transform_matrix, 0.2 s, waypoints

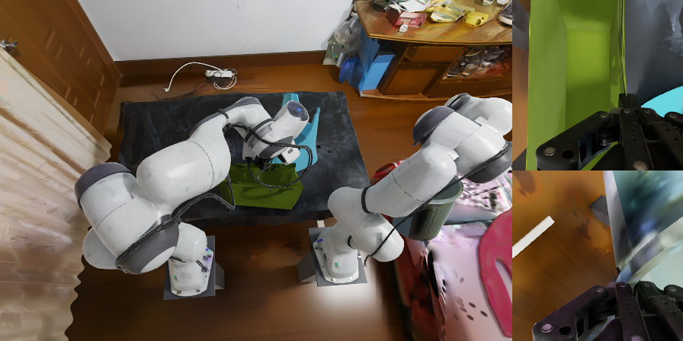R 265 -722 853, -28 44 -85, -74 46 48, 5. L 276 1 985, 7 31 -95, 99 -13 3, 2. Camera -197 42 1842, 46 -3 -89, -7 -100 0
right matrix: -0.607 -0.743 -0.283 0.265 -0.771 0.462 0.439 -0.722 -0.195 0.484 -0.853 0.853; gripper: 0.005
left matrix: 0.115 0.991 0.066 0.276 0.943 -0.130 0.306 0.001 0.312 0.027 -0.950 0.985; gripper: 0.002

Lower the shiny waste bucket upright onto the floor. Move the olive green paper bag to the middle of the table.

right matrix: -0.598 -0.735 -0.320 0.205 -0.781 0.443 0.440 -0.709 -0.182 0.513 -0.839 0.817; gripper: 0.000
left matrix: 0.118 0.991 0.058 0.278 0.940 -0.131 0.316 0.003 0.321 0.018 -0.947 0.984; gripper: 0.000
